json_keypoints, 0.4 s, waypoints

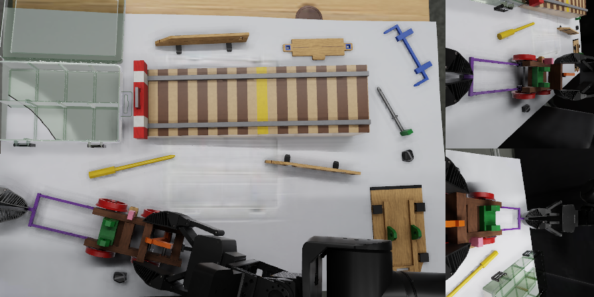R 191 62 74, 21 83 -51, 97 -25 -1, 60. L 245 270 29, -22 -84 -50, -97 26 0, 4. Camera 295 -1 699, 7 -10 -99, -1 -100 9
{"right": {"points": [166.3, -38.3, 135.3, 152.4, 71.8, 74.5, 230.0, 52.0, 73.7]}, "left": {"points": [271.6, 371.0, 88.9, 233.3, 273.5, 29.0, 256.8, 267.3, 29.1]}}

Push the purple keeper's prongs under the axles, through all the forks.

{"right": {"points": [166.2, -38.3, 135.4, 171.9, 66.8, 74.4, 210.3, 57.0, 74.0]}, "left": {"points": [270.4, 365.7, 91.7, 233.8, 268.9, 30.1, 253.1, 263.8, 30.0]}}
